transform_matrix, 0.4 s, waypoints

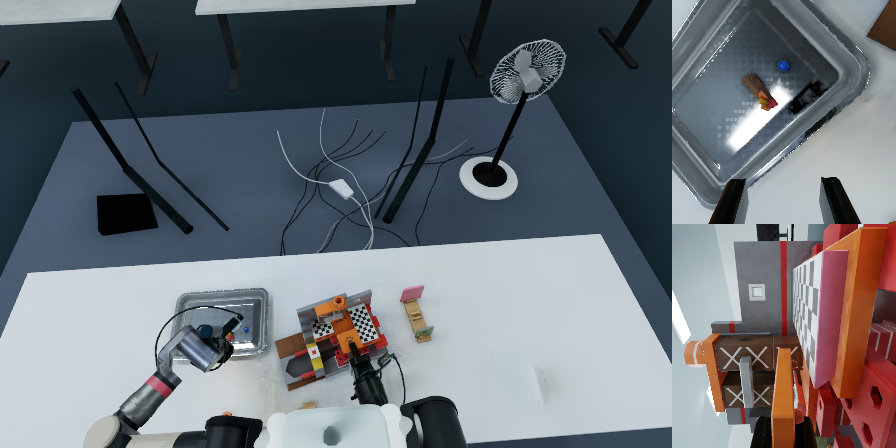R 313 -80 126, 96 27 -3, -3 0 -100, 10. L 346 344 169, 35 0 -94, -66 -71 -25, 46. Camera -96 -14 1426, 57 -3 -82, -8 -100 -2
right matrix: 0.274 -0.034 0.961 0.313 -0.962 -0.005 0.274 -0.080 -0.005 -0.999 -0.034 0.126; gripper: 0.010
left matrix: 0.665 -0.660 0.348 0.346 -0.705 -0.709 0.004 0.344 0.244 -0.248 -0.937 0.169; gripper: 0.046

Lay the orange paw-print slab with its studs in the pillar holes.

right matrix: 0.276 -0.031 0.961 0.312 -0.961 -0.004 0.276 -0.075 -0.005 -1.000 -0.031 0.124; gripper: 0.000
left matrix: 0.665 -0.662 0.346 0.346 -0.705 -0.709 0.001 0.345 0.244 -0.245 -0.938 0.169
